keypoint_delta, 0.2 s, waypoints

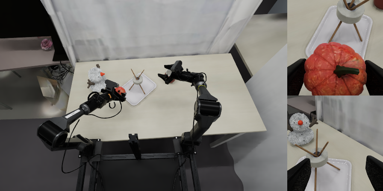R 116 781 601, -80 29 53, 56 2 83, 75. L -166 852 489, 34 69 64, 90 -4 -43, 80. Camera 1041, -1 88 48, 100 1 0

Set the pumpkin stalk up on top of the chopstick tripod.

R500500500498500497503500504 L535452536458506519529502481
